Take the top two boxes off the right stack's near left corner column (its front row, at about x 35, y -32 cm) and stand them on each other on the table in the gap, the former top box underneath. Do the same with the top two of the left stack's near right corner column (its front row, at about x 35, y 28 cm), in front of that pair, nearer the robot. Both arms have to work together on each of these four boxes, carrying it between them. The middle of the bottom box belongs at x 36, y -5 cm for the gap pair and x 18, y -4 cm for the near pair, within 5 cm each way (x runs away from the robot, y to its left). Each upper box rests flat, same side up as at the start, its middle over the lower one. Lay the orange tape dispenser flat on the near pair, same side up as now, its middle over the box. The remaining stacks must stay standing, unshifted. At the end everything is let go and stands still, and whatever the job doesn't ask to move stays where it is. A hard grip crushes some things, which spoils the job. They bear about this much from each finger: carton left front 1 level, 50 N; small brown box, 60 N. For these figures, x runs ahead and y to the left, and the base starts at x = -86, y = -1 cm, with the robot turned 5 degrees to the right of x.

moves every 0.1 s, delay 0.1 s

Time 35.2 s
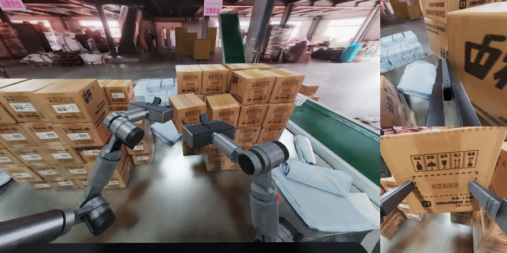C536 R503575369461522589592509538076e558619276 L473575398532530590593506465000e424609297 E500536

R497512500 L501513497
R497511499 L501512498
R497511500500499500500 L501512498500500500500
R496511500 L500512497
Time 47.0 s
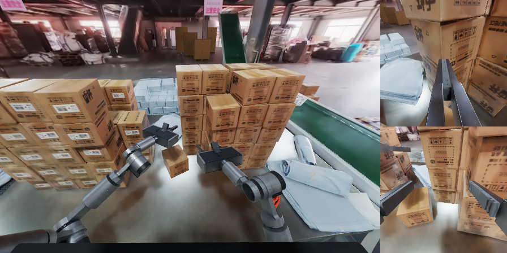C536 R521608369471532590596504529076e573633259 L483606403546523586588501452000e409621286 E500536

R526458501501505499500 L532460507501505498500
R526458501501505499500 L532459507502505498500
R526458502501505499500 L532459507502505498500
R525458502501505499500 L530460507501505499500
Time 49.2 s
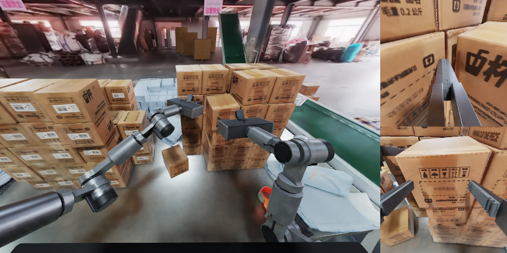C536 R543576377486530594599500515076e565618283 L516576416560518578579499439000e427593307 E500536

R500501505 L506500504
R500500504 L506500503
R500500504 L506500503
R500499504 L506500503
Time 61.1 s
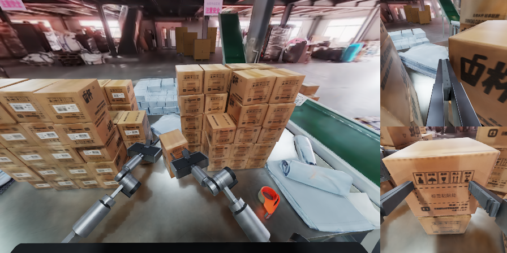C536 R484633377454533583588503547076e571630268 L451634403526522594596502473000e406633265 E500536

R499502500 L503503499
R499501500 L503502499
R499501501 L504502499
R499502500 L504503499
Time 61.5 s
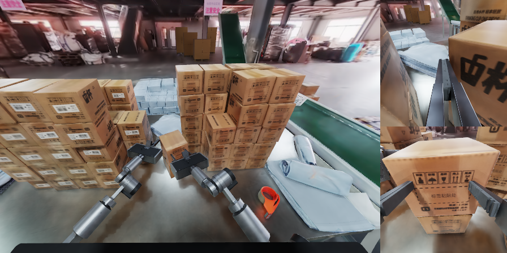C536 R484634377454533583588503547076e571630267 L451635403526522594596502473000e406634264 E500536

R499502500 L504503499
R499501500 L504503499
R499501500 L503503499
R499502501 L504503499
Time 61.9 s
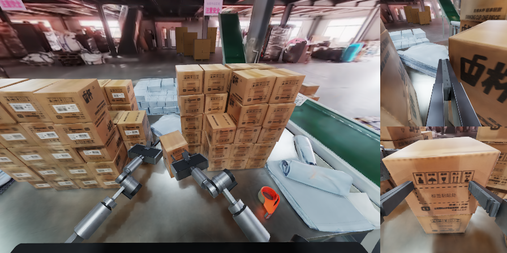C536 R484636377454532583588503547076e571630267 L452636403526521594596502473000e407634264 E500536

L504502499
L503500499
L504500499
L504501499
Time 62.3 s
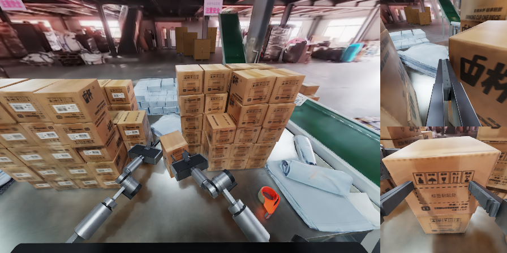C536 R484636377454532583588502548076e571630267 L451636403526520594596502473000e407634263 E500536

L503500499
L503500499
L504500499
L504500498
L503500498
R500498499 L498499501
R502497498 L493499503
R503497498 L491499504
R503497498 L489498504
R503495496 L491493500
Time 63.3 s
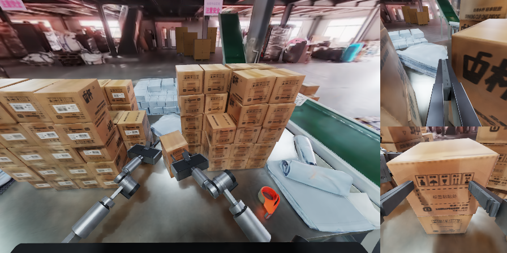C536 R484634376454531583588504548076e572630266 L450637404528521594596501471000e404633264 E500536

R503494494 L495489496
R503494494 L497488495
R503494495 L496488494
R503494495 L496489495
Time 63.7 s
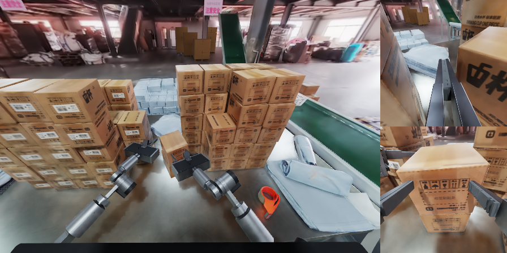C536 R486632374453531583588504548076e573631265 L448632402528520594596501471000e400633265 E500536

R509484489 L496474488
R515474482501500500500 L495458479
R525468486503501501460 L505457477500501500500
R533465492504502501460 L517460478499502500500
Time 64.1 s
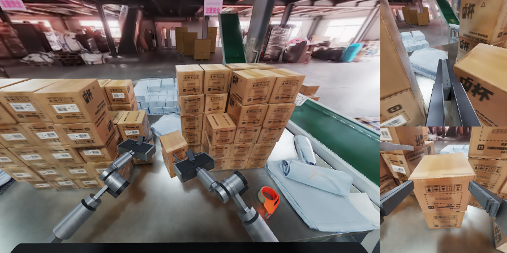C536 R491623369453529583588503548071e575633263 L447619395528520594596501471000e394632265 E500536

R537464497504502501460 L525464479499503499540
R537464500505503502460 L529467480500503499540
R539462502506503502461 L531467480500503500540
R539463501505503501474 L531467480500502500540
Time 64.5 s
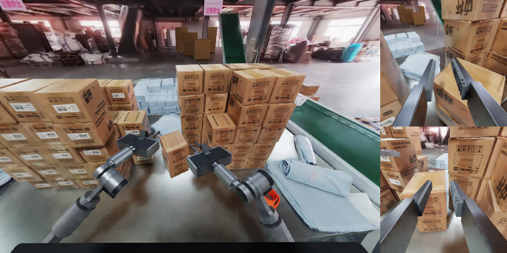C536 R505609368456523587589503545026e582634263 L457606387532521592595500467022e396630269 E500536

R539464501505503501487 L531467480500502499540
R538463501505503501500 L531467481500503499528
R538462501505503501500e512497509 L531467481500503500515
R538462501506503502500 L531467480500503500500
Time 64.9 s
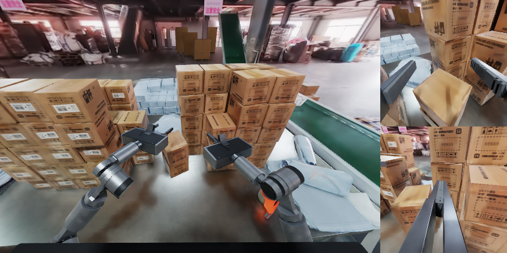C536 R523591368459515590591501541000e590633267 L472590378536522591593500463076e410627278 E500536

R538463501506503502500 L531466480500503499500
R537465501505503501500 L530467481500503499500e542486510
R529472501504503501500 L524475485e537489504
R520480501503502501500 L517481489
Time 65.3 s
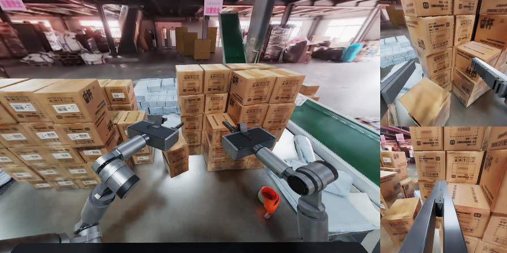C536 R538578369463507593593500537000e595632272 L484578371540522589591500459077e423622284 E500536

R510490501 L508490494
R502497500 L502497499
hold
hold
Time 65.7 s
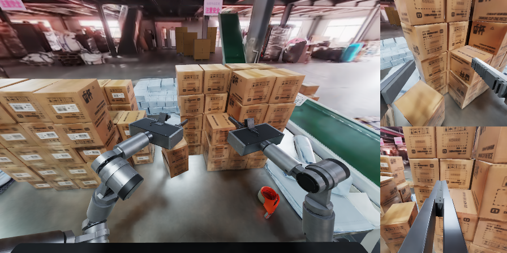C536 R543572369465504593594500535000e597631274 L489573368541521589591499459077e429620285 E500536

hold
B499501505
B498502511
B497504516
B496505518
B495505520
B495505520
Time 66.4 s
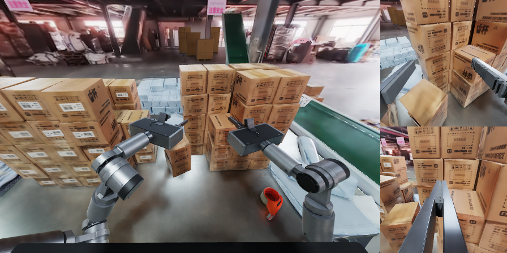C536 R536575367468504594595500532000e587633271 L481575367543521588590499456077e420622287 E500536

B495505520
B495505520
B495505520
B495505520
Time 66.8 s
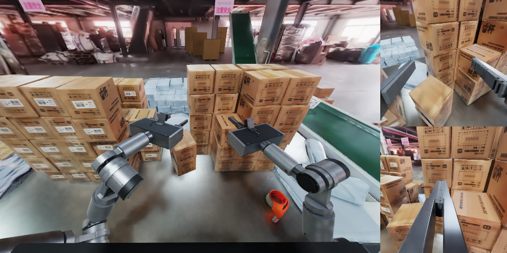C536 R542570371466504594594500534000e595628275 L488570370542521588590499457077e428617289 E500536

B495506520
B495506520
B495506520
B495505520
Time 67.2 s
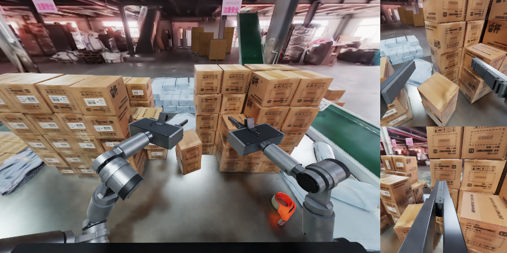C536 R541571366466504594594500534000e595629270 L487571364542521588591499458077e427618283 E500536

B495505520
B495505520
B495506520
B495506520
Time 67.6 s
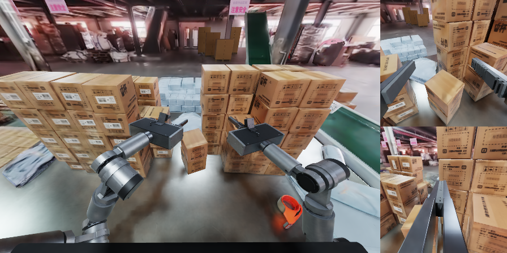C536 R541574366465504594594500535000e594632271 L486574365542521589591499458077e427621284 E500536

B495506520
B496505520
B496505520
B495505520
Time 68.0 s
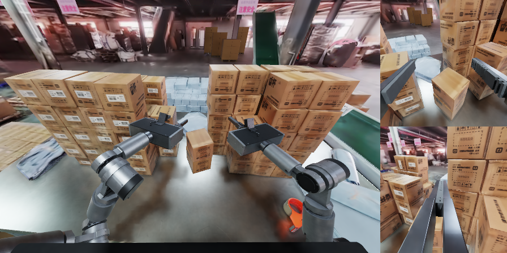C536 R542572365466504594594500534000e595630269 L487573364542521588590499457077e427620282 E500536

B495505520
B495505520
B495506520
B495506520
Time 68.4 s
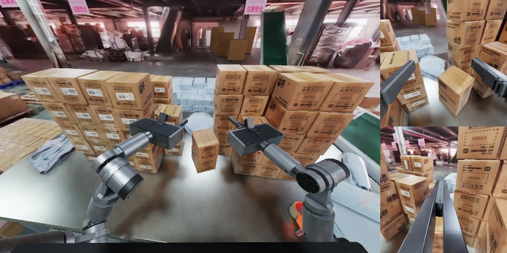C535 R541572367465504594594500535000e594630272 L486572366541521589591499458077e426619284 E500536

B495506520
B495505521
B495505520
B495505520
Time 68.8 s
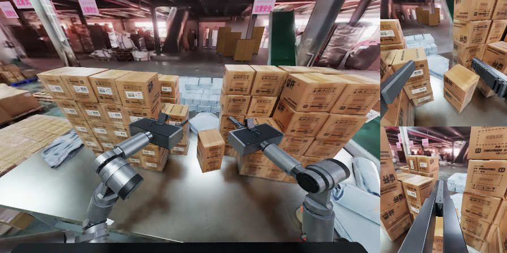C536 R542572367466504594594500534000e595631272 L487573366542521588590499457077e427620285 E500536

B496506520
B496506520
B496506520
B495505520
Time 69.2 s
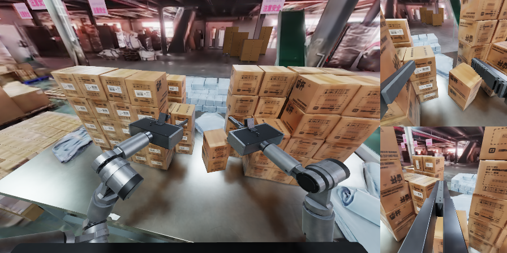C536 R543570368466504594594500534000e596628272 L489571367542521588590499457077e429618286 E500536

B495505520
B495505520
B495506520
B495506521
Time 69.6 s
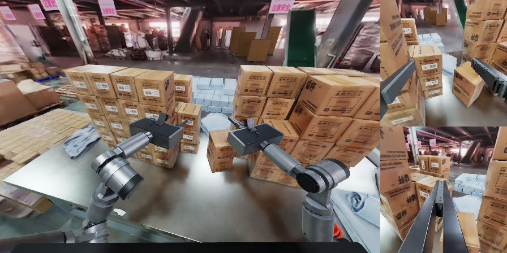C535 R540573368465504594594500535000e594632272 L486574367542521589591499458077e426621285 E500536

B495506520
B495505520
B496505520
B496505520
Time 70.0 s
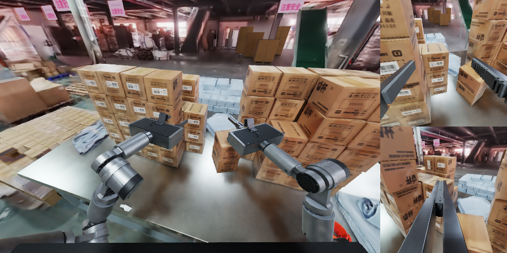C536 R541575370465504593593500535000e596633275 L487575368541521589591499459077e428622286 E500536

B496506520
B495506520
B495506520
B495505520
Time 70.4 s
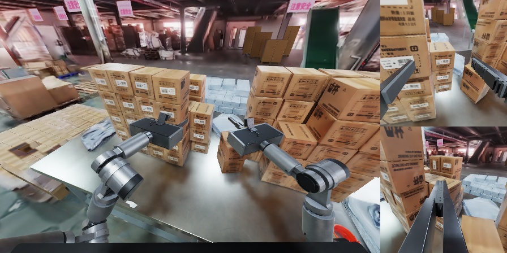C536 R541577370466504594594500534000e593635274 L486577369542521588590499457077e426624288 E500536

B495505520
B495505520
B496506520
B496506520
